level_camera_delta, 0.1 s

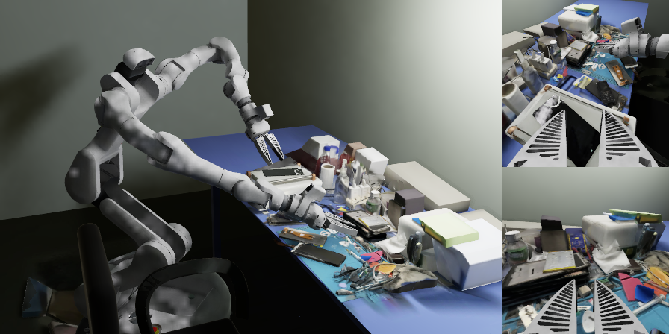R 339 789 1552, 91 41 5, 5 0 -100, 29. L 94 657 1886, 47 77 -43, -68 0 -73, 61. Camera 841, 0 34 94, 100 0 0

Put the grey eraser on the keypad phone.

R500500500500500500499 L498497504500500499501
